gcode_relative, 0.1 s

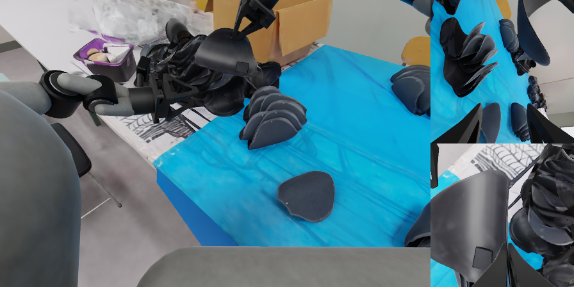R 618 10 288, 7 56 -83, 100 0 8, 2. L 486 118 199, 41 -89 -18, -26 -31 91, 44. Base. Camera 64 59 483, 69 0 -72, 1 -100 0

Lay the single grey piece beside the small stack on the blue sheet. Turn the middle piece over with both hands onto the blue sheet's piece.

T1 G91 G1 X0.0 Y0.0 Z0.0 A0.0 B0.0 C0.0 S0.0
T2 G91 G1 X9.2 Y3.3 Z5.6 A-0.2 B-1.0 C-0.2 S43.5
